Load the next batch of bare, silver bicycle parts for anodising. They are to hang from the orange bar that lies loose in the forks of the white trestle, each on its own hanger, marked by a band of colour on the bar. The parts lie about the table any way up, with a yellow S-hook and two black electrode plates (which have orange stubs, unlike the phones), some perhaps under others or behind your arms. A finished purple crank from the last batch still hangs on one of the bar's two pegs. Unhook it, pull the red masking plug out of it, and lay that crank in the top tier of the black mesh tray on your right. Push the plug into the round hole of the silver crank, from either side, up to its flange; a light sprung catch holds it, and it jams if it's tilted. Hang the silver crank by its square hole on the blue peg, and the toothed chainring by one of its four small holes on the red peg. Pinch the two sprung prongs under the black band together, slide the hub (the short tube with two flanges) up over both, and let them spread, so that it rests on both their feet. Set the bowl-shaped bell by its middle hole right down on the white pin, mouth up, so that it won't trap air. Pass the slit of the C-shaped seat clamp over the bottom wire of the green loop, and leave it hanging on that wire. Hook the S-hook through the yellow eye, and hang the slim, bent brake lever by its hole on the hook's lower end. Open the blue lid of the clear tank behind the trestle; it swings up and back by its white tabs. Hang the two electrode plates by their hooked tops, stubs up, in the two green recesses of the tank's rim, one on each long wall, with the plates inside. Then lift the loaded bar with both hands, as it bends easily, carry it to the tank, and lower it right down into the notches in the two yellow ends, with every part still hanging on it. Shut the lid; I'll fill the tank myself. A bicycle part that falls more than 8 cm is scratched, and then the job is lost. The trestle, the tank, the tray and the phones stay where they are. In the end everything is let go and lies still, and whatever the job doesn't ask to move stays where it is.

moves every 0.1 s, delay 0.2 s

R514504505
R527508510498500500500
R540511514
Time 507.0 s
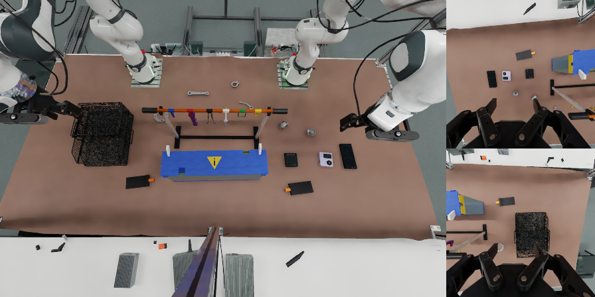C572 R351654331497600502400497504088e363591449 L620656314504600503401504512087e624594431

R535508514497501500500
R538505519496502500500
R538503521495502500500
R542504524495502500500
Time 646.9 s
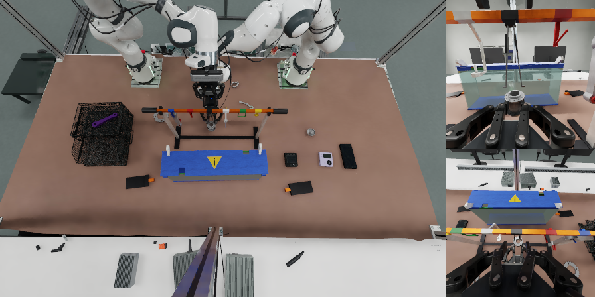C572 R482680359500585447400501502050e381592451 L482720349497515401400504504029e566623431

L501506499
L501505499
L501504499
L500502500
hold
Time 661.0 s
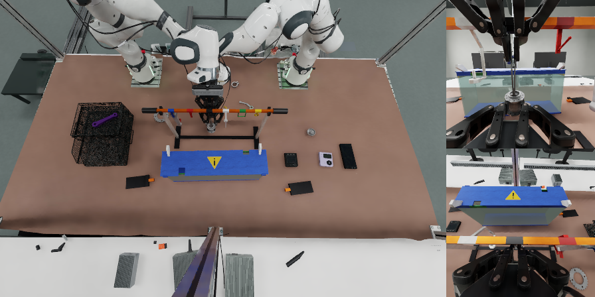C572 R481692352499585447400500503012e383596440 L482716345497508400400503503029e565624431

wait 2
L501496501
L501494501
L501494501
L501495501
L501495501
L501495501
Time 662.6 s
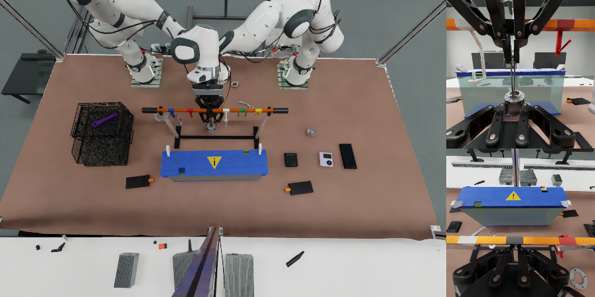C572 R482691352499585447400501503012e383596440 L482715346497508400400503503029e565623432

R499503500 L499497500
R499503500 L499497500
R499503500 L499497500
R499503500 L499497500
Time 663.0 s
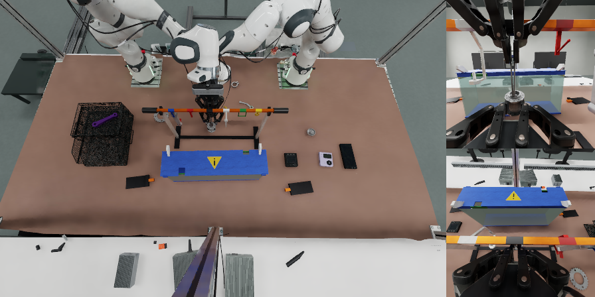C572 R482691352499585447400501503013e383596440 L482715346497508400400503503029e565624432

R499503500 L499497500
R499503500 L499497500
R499503500 L499497500
R499503500 L499497500
R499503500 L499497500
R499503500 L499497500
R499503500 L500497500
R499503500 L500497499
R499503500 L500497499
R499503500 L500497499
R499503500 L500497499
R499503500 L500497499
R499503500 L500497499
R499503500 L500497499
R499503500 L500497499
R499503500 L500497499
R499503500 L500497499
R499503500 L500497499
R499503500 L500497499
R499503500 L500498499
R499503500 L500498500
R499503500 L500498500
R499503500 L500498500
R499503500 L500498500
R499503500 L499498500
R499503500 L499498500
R499503500 L499502499
R499503500 L499506498
R499503500 L499508498
R499503500 L499511497
R499503500 L499514497
R499503500 L499516496
R499503500 L499517496
R499503500 L499516496
R499503500 L499515496
R499503500 L499515496
R499503500 L499515496
R499503500 L499515496
R499503500 L499515496
R499503500 L499515497
R499503500 L499515497
R500503500 L499514497
L499512498
R503499500 L499511500
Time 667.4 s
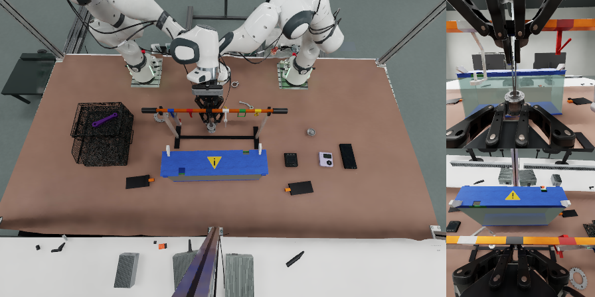C572 R481692352498585447400500503013e383596440 L482716345498506400400504502029e565625431

R503499500 L498511503
R503499500 L498511505503501500490
R503499500 L498511504503501500490
R503499500 L498508503
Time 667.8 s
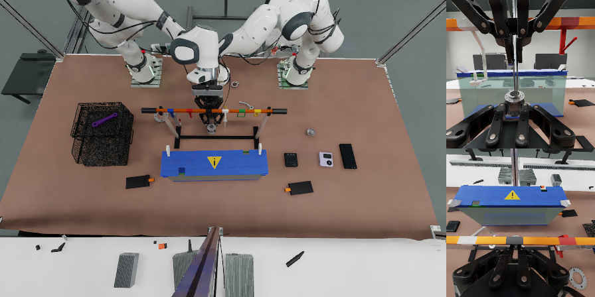C572 R481692352498585447400500503013e383596440 L482716344498506400400503502029e564626431

R503499500 L499505502
R503499500 L500502501
R503499500
R503499500
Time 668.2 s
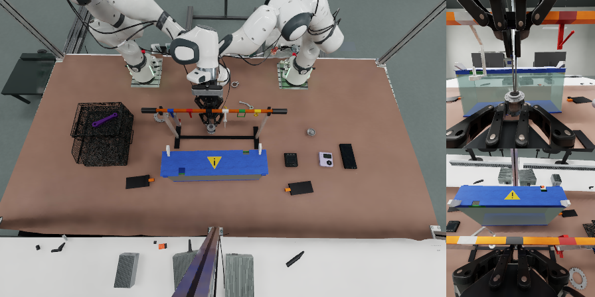C572 R481692352498585447400500503013e383596440 L482719345497507400400503503029e564626431

R503499500
R503499500
R503499500
R503499500
R503499500
R503499500
R503499500
R503499500 L502497500
R503499500 L501494500
R503499500 L501494500
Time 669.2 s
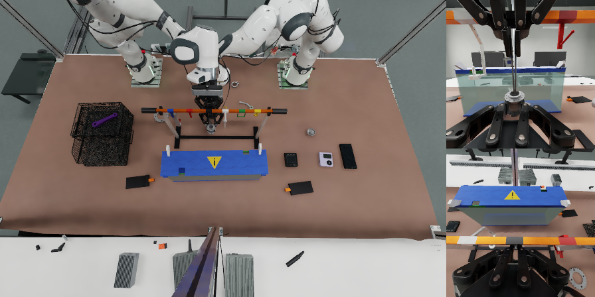C572 R481692352498585447400500503013e383596440 L482719345497508400400503503029e564626431

R503499500 L501494500
R502499500 L502495501
L502495501
L502495501
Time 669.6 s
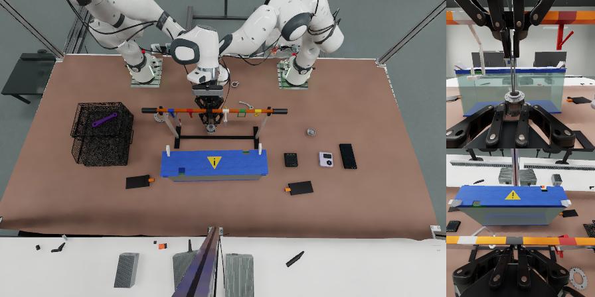C572 R481692352499585447400500503013e383596440 L482718345498508400400502503029e564626431

L502496501
L502498501
L502499502
L503501502
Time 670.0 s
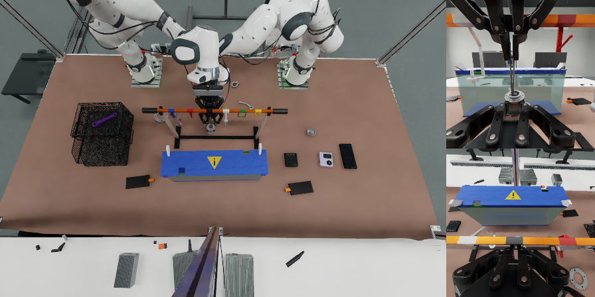C572 R481692352499585447400500503013e383596440 L481717345498508400400502502029e564626431

L503501501
L502500501
hold
hold
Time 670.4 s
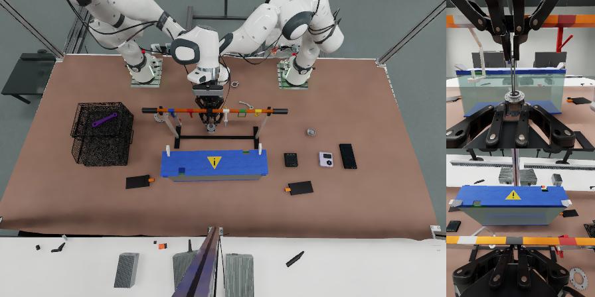C572 R481692352499585447400500503013e383596440 L482717345498508400400503503029e564625431

hold
L499498500
L499495500
L499496500
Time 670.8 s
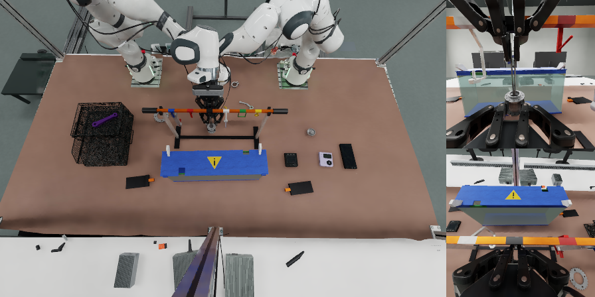C572 R482692352499585447400500503013e383596440 L482717345498508400400503503029e565625431

L500497500
hold
hold
hold
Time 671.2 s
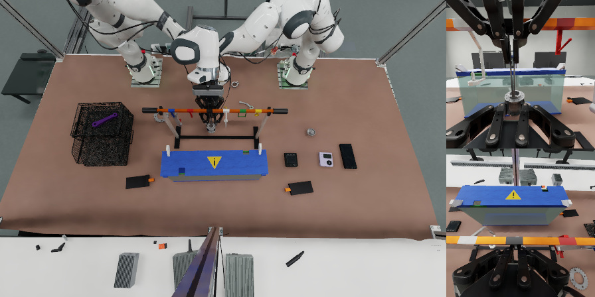C572 R482692352499585447400500503013e383596440 L482716345498508400400503503029e565624431

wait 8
L500496500
L500494500
L500494500
L499494500
L499494500
L499494500
L499494500
L499494500
L499494500
R498500500 L499494501
R498500500 L498495501
R498500500 L498495501
R497501500 L498495501
R497501500 L498496501
R497501500 L498496501
R497502500 L498496501
R497502500 L498496501
R497502500 L498496501
R497502500 L498497501
R498502500 L498497501
R498502500 L498497501
R498503500 L499497500
R498503500 L499497500
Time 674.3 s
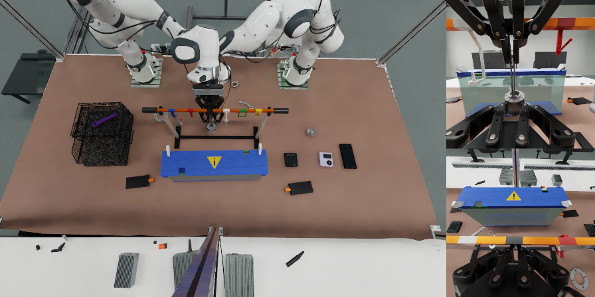C572 R482691352499584446400501503012e383596440 L482715345498509400400503503029e566623431

R498503500 L499497500
R498503500 L499497500
R498503500 L499498500
R498503500 L499498500
R498503500 L499498500
R498503500 L499498500
R498504500
R498504500
R498504500
R498504500
R498504500
R498505500
R498505500
R498505500
R498505500
R498505500
R498505500
R498505500
R498505500
R498505500
R498505500
R498505500
R498505500
R498505500
R499506500
R499506500
R499506500
R499506500
R499506500
R499506500
R499506500 L500505500
R499506500 L500508500
R499506500 L500510500
R499506500 L500513501
R499506500 L499516501
R499506500 L500519502
R499505500 L500519501
R500504500 L501517501
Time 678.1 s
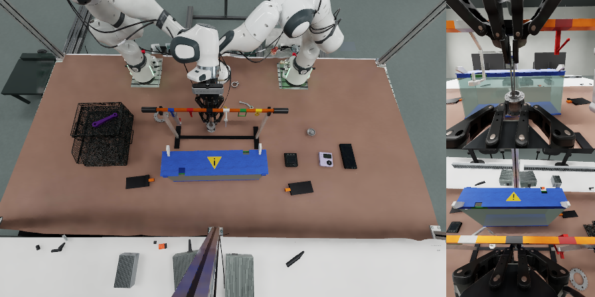C572 R481691352499584446400500503012e383596441 L482715346497507400400504503029e565623432

R501504499 L502515500
R501503499 L502514500
R501503499 L502514500
R501503499 L502514500
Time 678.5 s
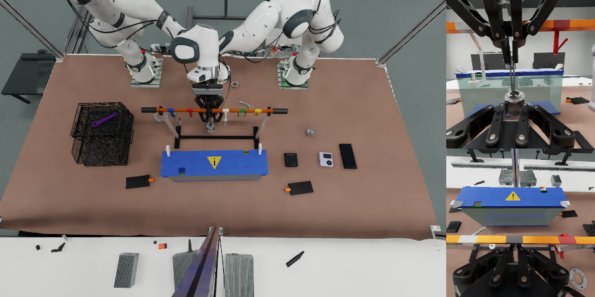C572 R481691352498584446400500503012e383596441 L481715346497507400400504504029e565624432

R501503499 L502514500
R501503499 L502514500
R501503499 L502514500
R502502499 L503513499
R503501499 L504512499
R503500499 L504511498
R504499499 L504511498
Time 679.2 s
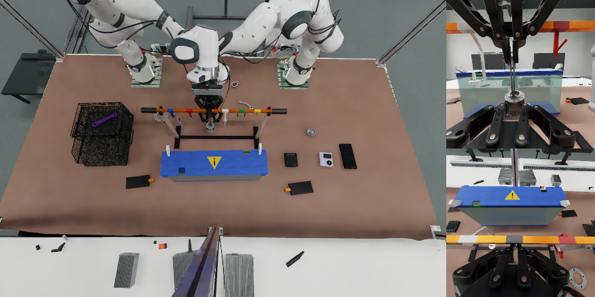C572 R481692352498585447400500503012e383596441 L481716346497506400400503503029e564625432

R504499499 L504511498
R504499499 L504510498
R504499499 L504508498
R504499499 L503505498
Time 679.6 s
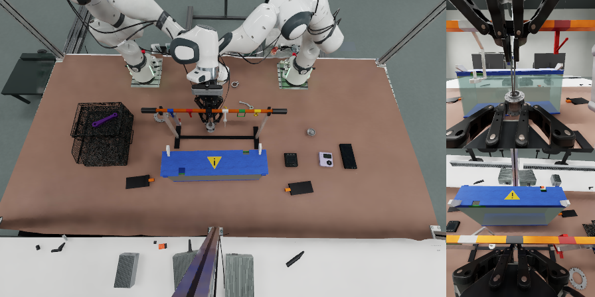C572 R481692352498585447400500503012e383596440 L481717346497506400400503503029e564626432

R504499499 L502503498
R504499500
R503499501
R503499502
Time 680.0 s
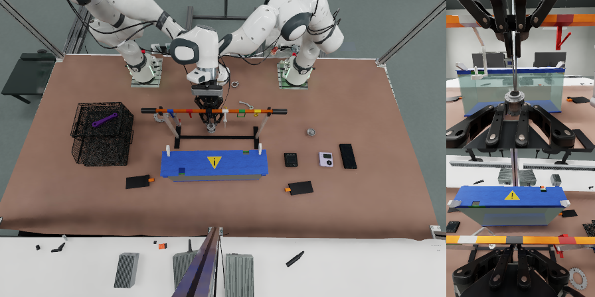C572 R481692351498585447400500503012e383596440 L482719346498507400400503503029e564626431

R503499502
R503499502 L500499502
R503499502 L500499502
R503499502 L500499502
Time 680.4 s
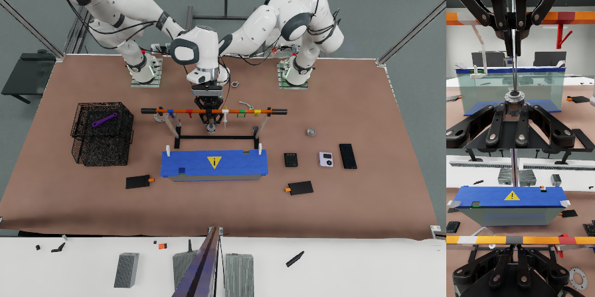C572 R481692351498585447400500503012e383596440 L482719346497508400400503503029e564626431

R502499501 L500498502
L501499502
L501499502
L501499501
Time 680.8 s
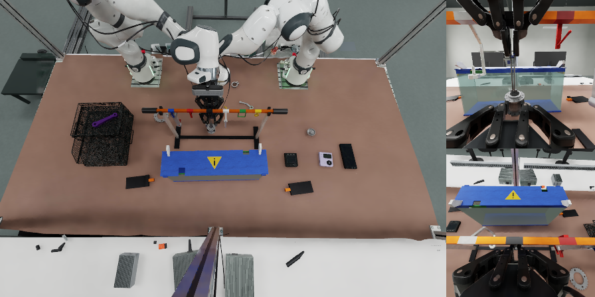C572 R481692352499585447400500503012e383596440 L482719346497508400400503503029e564626431

L501496501
L502493501
L502493501
L502493501
L502495501
L502496501
L502497501
L502498501
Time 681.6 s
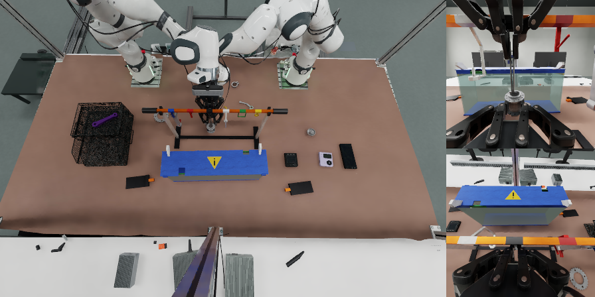C572 R481692352499585447400500503012e383596440 L481718346498508400400502503029e564626431

L503499501
L502500501
L502500501
hold
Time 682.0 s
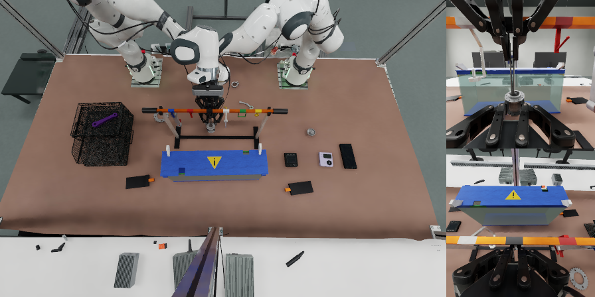C572 R482692352499585447400500503012e383596440 L482717346498508400400502503029e564625431

hold
hold
hold
hold
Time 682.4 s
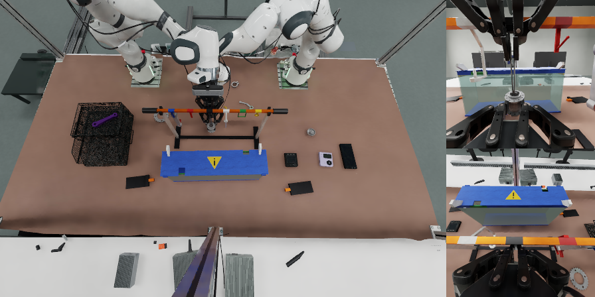C572 R482692352499585447400500503012e383596440 L482717346498508400400503503029e564625431

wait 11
L500497500
L500495500
L500495500
L500495500
L500497500
hold
hold
hold
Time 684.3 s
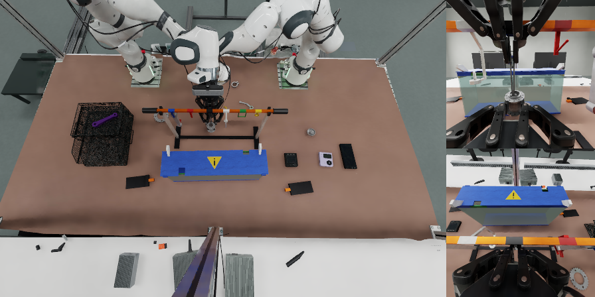C572 R482692352499585447400501503012e383596440 L482716346498508400400503503029e565624432

L501497501
L501494501
L501494501
L500494500
L500495500
L500496500
L500496501
L500496501
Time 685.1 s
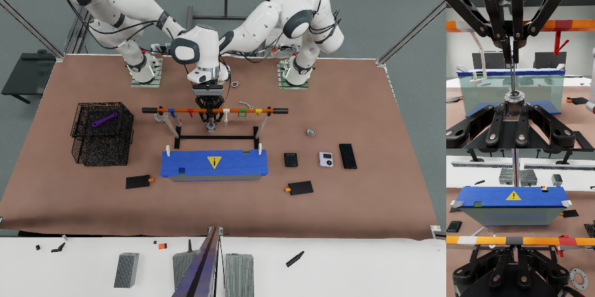C572 R482691352499585447400501503012e383596440 L482715346498508400400503502029e565624432

L500496501
L500496500
R499502501 L499496500
R499502501 L499497500
R499502501 L499497500
R499503501 L499497500
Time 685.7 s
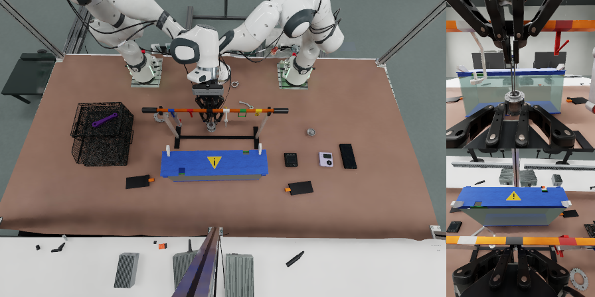C572 R481691352499585447400500503013e383596440 L482715347498508400400503503029e565624432

R499503501 L499498500
R499503501 L499498500
R499503501 L499498500
R499503501 L499498500
R499503501 L499498500
R499503501 L499498500
R499503501 L499498500
R499503501 L499498500
R499503501 L499498500
R499503501 L500498500
R499503501 L500498500
R499503501 L500498500
R499503501 L500497500
R499503501 L500498500
R499503501 L500497500
R499503501 L500497500
R500502501 L500497500
R500502501 L500498499
R500502501 L500498500
R500502501 L500497499
R500502501 L500497499
R500502501 L500498499
R500502501 L500498499
R500502501 L500498499
R500502500 L500498499
R500502500 L500498499
R500502500 L500498499
R500502500 L500498500
R500502501 L500498500
R500502501 L500501499
R500502500 L500504498
R500502500 L500505498
R500502500 L500508497
R500502500 L500511497
R500502501 L500513496
R500502500 L500513496
R500502500 L499513496
R500502500 L499513496
R500502500 L499513496
R500502500 L499513496
L499513496
L499512496
L499511496
R502499500 L499510496
R502499500 L499510498
R502499500 L497510501
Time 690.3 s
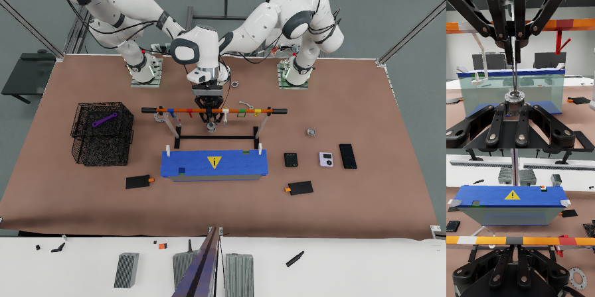C572 R481692352498585447400500503013e383596440 L483716345498506400400504502029e564625431

R502499500 L497510503
R502499500 L497510504
R502499500 L498510504
R502499500 L498509503
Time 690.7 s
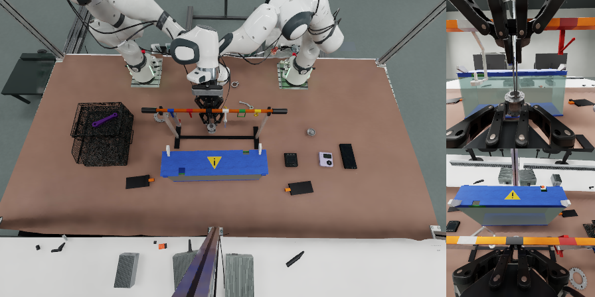C572 R481692352498585447400500503013e383596440 L482716345499506400400503502029e564625431

R502499500 L499506502
R502499500 L500503501
R502499500
R502499500
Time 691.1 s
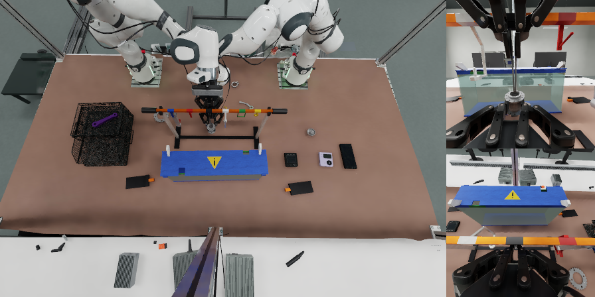C572 R481692352498585447400500503013e383596440 L482718345498507400400503503029e564626431

R502499500
R502499500
R502499500 L500499503502500499490
R502499500 L500499506504500499490
R502499500 L500499508506500499490
R502499500 L501498509508500499490
R502499500 L504496508507499498490
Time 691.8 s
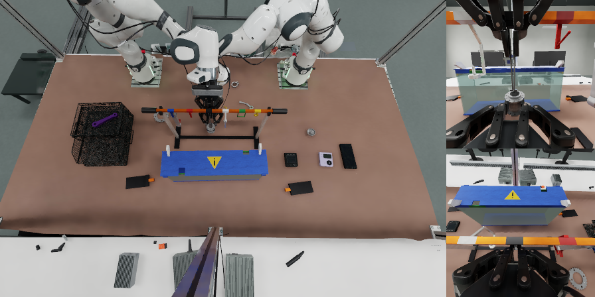C572 R481692352498585447400500503013e383596440 L481719347496509400400503504029e564626431

R502499500 L507494505506498498490
R502499500 L509493504504498497490
R502499500 L509495503503498497490
R502499500 L510496503503498496490
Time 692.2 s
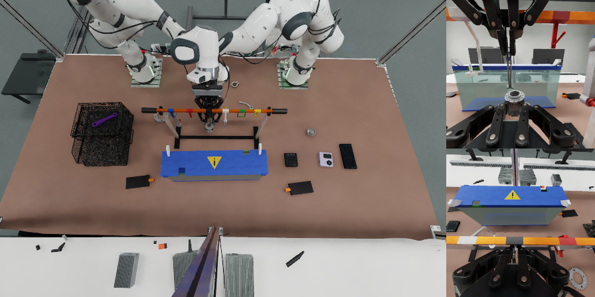C572 R481692352498585447400500503013e383596440 L479720348495513401400501505029e564625431

R502499500 L510496503503498496490
R502499500 L510496503503498496490
R502499500 L508495503502499497490
R502499500 L507495502
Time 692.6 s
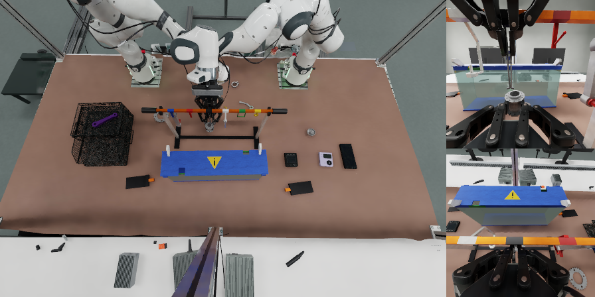C572 R481692352498585447400500503013e383596440 L480720348497514401400503504029e565624431

R502499500 L506497502
R502499500 L504499502
R502499500 L502501501
R502499500
